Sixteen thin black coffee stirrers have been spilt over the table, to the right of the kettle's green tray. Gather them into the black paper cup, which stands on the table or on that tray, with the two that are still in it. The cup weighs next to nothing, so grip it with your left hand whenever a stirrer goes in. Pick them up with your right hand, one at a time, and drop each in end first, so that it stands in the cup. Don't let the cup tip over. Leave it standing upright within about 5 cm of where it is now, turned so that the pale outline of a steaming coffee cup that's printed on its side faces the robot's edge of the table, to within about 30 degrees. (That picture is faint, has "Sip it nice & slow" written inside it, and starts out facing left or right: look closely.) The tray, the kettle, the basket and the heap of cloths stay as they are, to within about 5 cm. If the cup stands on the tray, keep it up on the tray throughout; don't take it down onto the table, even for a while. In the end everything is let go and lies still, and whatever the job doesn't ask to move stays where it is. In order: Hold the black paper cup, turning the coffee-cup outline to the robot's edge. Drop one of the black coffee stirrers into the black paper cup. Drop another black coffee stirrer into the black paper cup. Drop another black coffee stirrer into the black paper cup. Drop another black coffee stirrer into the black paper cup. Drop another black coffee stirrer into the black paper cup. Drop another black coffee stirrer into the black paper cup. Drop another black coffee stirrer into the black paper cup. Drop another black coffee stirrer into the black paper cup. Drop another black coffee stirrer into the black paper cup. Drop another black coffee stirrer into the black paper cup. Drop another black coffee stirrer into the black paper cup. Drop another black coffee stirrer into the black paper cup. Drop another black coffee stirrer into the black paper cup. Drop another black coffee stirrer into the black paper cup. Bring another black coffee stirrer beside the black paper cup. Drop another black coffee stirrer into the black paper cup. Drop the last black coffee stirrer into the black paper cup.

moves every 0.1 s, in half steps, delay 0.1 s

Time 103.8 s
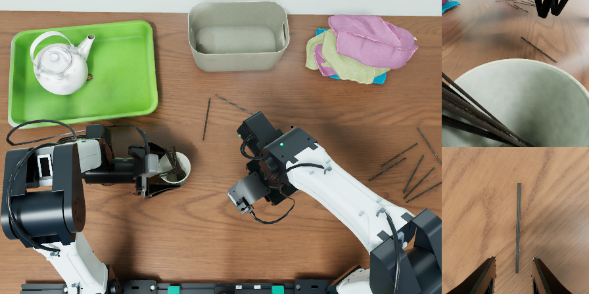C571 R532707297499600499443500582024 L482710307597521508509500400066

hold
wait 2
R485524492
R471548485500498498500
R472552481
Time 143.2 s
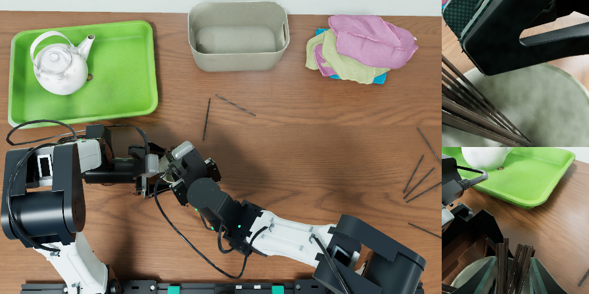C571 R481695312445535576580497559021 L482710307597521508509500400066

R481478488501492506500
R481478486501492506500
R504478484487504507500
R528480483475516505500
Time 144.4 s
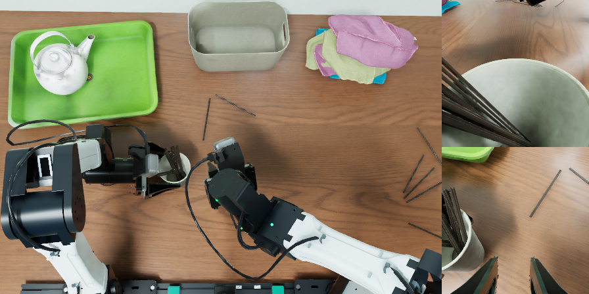C571 R504694308465561571592509538021 L482710307597521508509500400066

R590484509481524512500
R588486509481522510500
R586488507483520510500
R584490507483518510500
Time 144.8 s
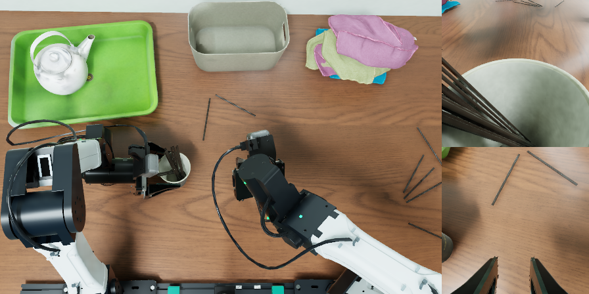C571 R520693310473569568596514524021 L482710307597521508509500400066

R584490505483516508500
R582492505483516506500
R580488506485514507500
R580484508487512507500
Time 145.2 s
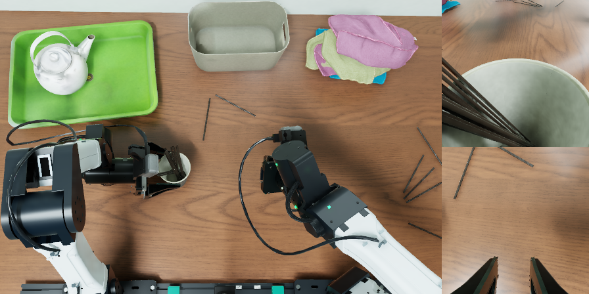C571 R535695311480576562598517511021 L482710307597521508509500400066

R577478512489510505500
R575472516491508505500
R572466520493508505500
R572464522495508506500
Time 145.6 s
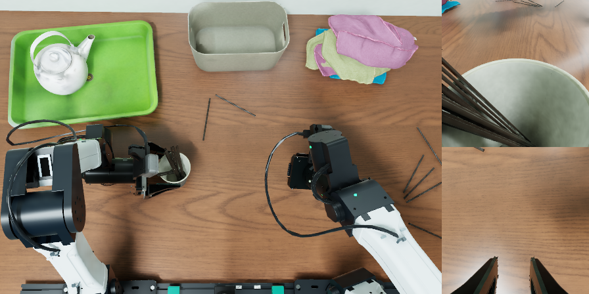C571 R551697311486583554598517498021 L482710307597521508509500400066

R574468522493508505500
R576474522492508503500
R576476522492508503500
R578478522492508501500
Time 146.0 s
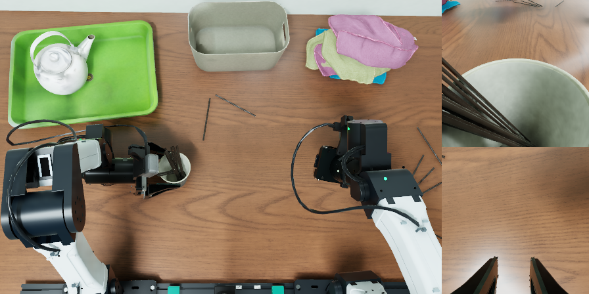C571 R565696312490588547598518488021 L482710307597521508509500400066

R582478523492508501500
R582478523492508501500
R584478523490508501500
R584478523490510499500
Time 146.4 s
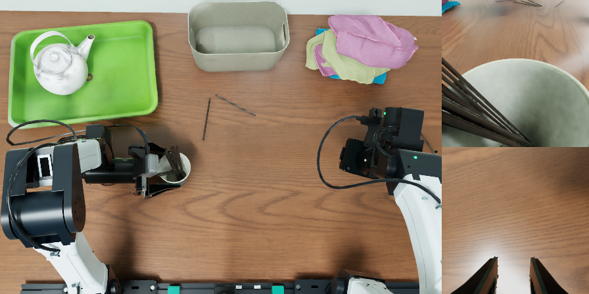C571 R578696314492592539596517478021 L482710307597521508509500400066

R586480523490510499500
R588482521490512499500
R592484520488512499500
R592484520488514497500
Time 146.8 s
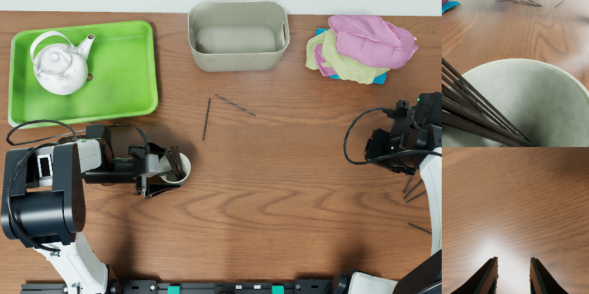C571 R592696316495596529594515469021 L482710307597521508509500400066

R594486520486516497500
R599488516485518494500
R601490515483518492500
R603492513481520492500
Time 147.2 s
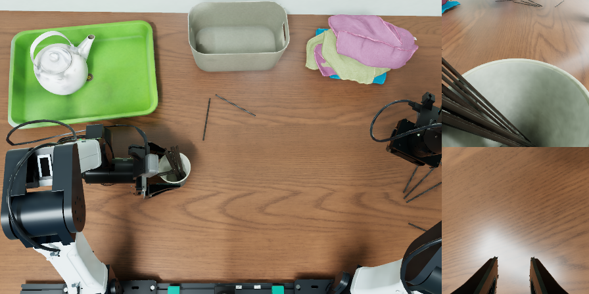C571 R606696318495598519591513459021 L482710307597521508509500400066

R603492511479522492500
R606498509481520492500
R602504507485518490500
R592504504487516491500
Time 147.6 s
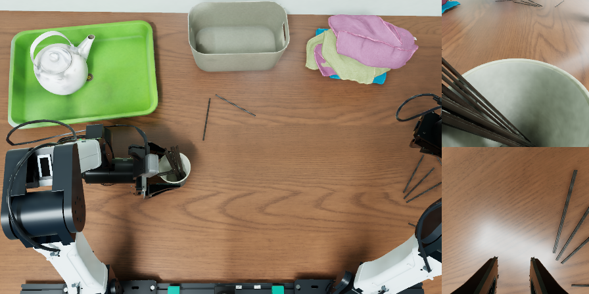C571 R620698321497600507586506450021 L482710307597521508509500400066

R574502500491512493500
R553508497495508493500
R537516494499504494500
R527518491
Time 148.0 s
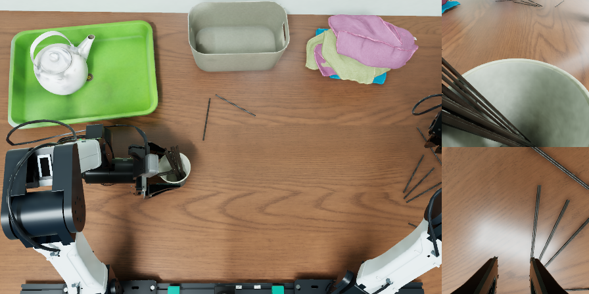C571 R629701321499600502583502445021 L482710307597521508509500400066

R521522488
R516524482
R514524485
R514524485
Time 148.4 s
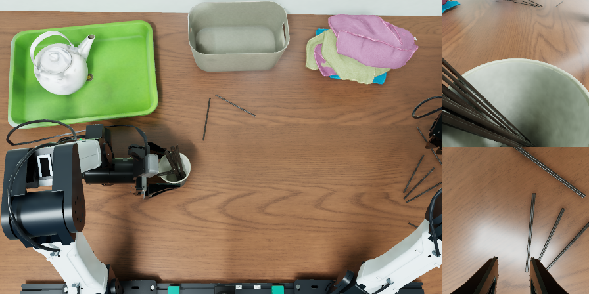C571 R631703321500600504584502445021 L482710307597521508509500400066

R514524485
R514526483494502499500
R514520485
R512514485
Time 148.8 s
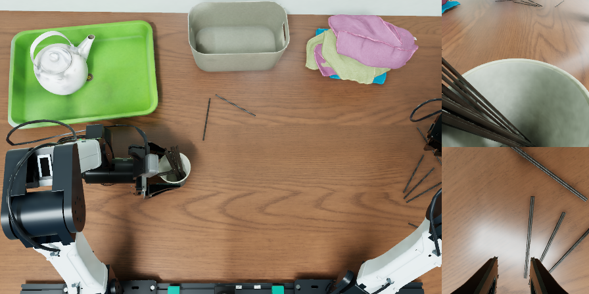C571 R631706321500600504584502445021 L482710307597521508509500400066

R511508487
R513508487
R513508487
R511508487
R509506489
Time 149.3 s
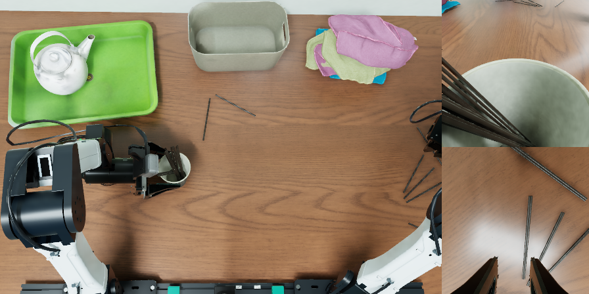C571 R632707320500600503584501445021 L482710307597521508509500400066

R505504494
hold
hold
hold
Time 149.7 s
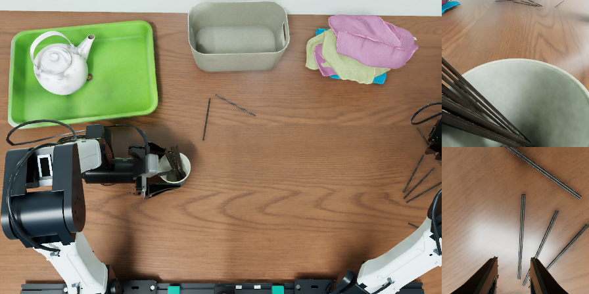C571 R633707319501600501583500445021 L482710307597521508509500400066

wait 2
R508528501
R514554501502502500500
R508554497
R501554492495500506500
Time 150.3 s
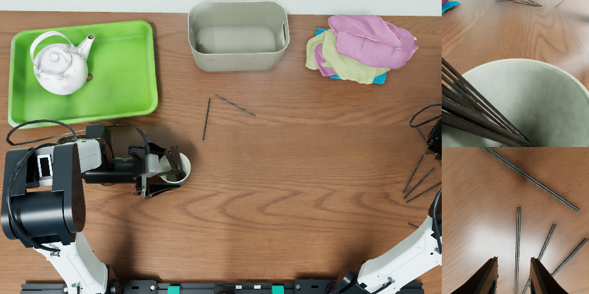C571 R635712320502600503583500444021 L482710307597521508509500400066

R498542500
R498536502
R496534498
R496528500
